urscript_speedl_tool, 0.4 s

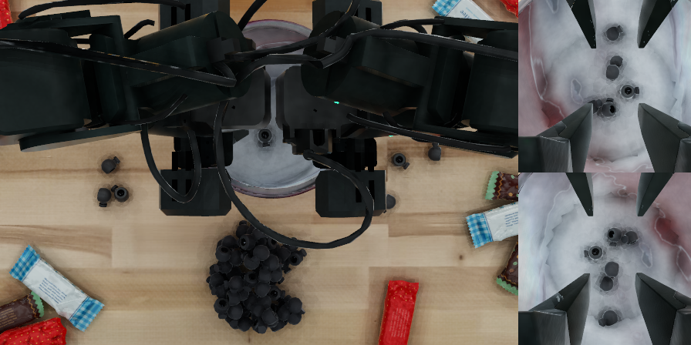R 48 641 64, -50 86 -1, -1 1 100, 31. L -15 640 65, 51 86 0, 1 -1 -100, 31. Camera 713, 1 100 2, 100 -1 0

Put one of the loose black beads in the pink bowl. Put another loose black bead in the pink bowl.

speedl(in_tool([-0.008, -0.036, -0.067, 0.01, -0.03, -0.02]), a=5) # right
rq_move(154) # right
speedl(in_tool([-0.010, 0.026, -0.062, 0.01, -0.02, -0.01]), a=5) # left
rq_move(152) # left
